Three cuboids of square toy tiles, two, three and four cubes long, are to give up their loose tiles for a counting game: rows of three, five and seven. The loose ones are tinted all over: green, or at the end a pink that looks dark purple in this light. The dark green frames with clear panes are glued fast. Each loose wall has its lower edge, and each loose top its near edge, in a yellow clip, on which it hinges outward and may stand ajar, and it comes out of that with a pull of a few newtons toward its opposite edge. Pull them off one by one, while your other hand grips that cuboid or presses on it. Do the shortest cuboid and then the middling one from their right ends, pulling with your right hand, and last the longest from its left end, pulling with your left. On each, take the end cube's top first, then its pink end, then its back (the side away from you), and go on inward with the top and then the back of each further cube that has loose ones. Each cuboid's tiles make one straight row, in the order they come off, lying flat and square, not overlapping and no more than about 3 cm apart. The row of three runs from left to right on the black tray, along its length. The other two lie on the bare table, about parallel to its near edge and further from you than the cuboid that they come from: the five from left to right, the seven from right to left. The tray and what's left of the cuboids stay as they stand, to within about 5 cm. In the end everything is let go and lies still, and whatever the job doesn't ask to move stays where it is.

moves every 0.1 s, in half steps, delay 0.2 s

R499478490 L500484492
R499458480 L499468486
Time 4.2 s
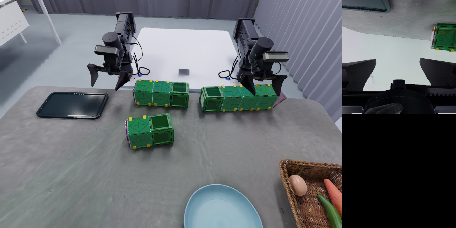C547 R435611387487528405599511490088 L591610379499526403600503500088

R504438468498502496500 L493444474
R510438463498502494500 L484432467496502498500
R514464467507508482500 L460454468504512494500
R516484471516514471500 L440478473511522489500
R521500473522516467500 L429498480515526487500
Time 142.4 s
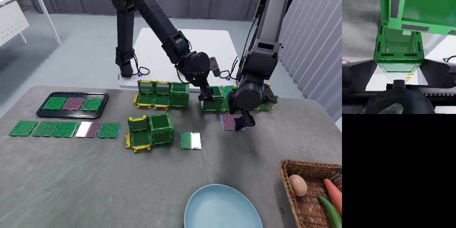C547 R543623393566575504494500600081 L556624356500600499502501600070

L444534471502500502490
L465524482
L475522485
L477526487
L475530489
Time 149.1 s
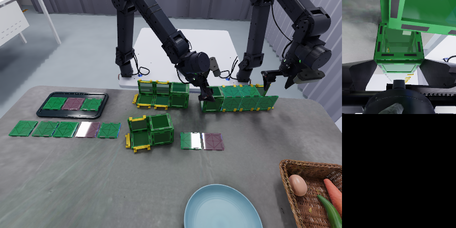C547 R543623393566575504494500600081 L607616394499600503599500511086

L504522456494502500500
L502516430492502500500
L501514438492502500500
L497524442492500500500
L493536442
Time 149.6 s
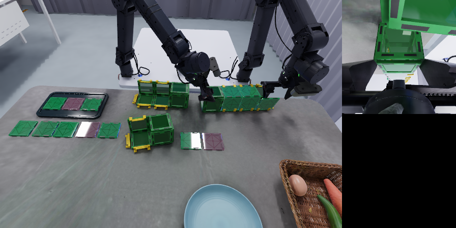C547 R543623393566575504494500600081 L609625388499600504600500506086

L493534448494498500500
L488530463494498500500
L483528473494500500500
L481528479
L487518483
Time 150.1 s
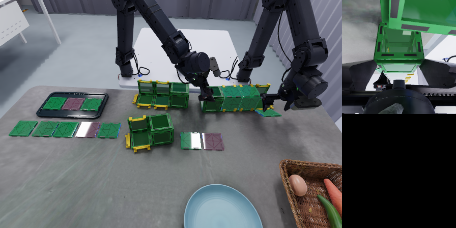C547 R543623393566575504494500600081 L607633380499600503600500506086

L485510487
L481504489
L479504491
L484502493
L488506493
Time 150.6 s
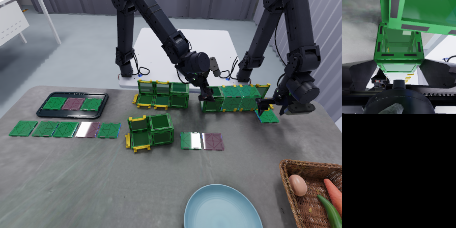C547 R543623393566575504494500600081 L604636378500600502600500506086

L492512492
L494514492
L496508492
L496502492
L498500492
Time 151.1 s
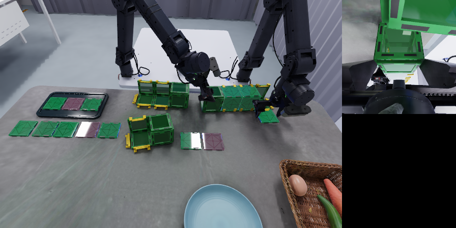C547 R543623393566575504494500600081 L602639378499600503600500506086

L498500494
L498500492
L498498494
L498498494
L498498496
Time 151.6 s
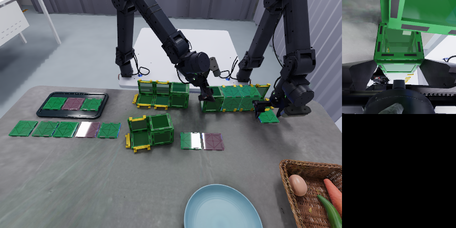C547 R543623393566575504494500600081 L602639378500600502600500506086

L498498496
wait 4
L500500500500500500463
L500500500500500500463
L500500500500500500476
L500500500500500500480
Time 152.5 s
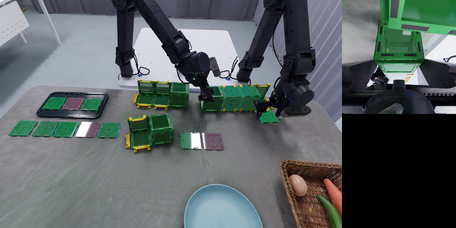C547 R543623393566575504494500600081 L602639377499600501600501506074

L500500500500500500480
L500500500500500500480
L500496496490500501490
L502492492482500499490
L501492480484500499490
L502492468488500501490
L504494460490500501490
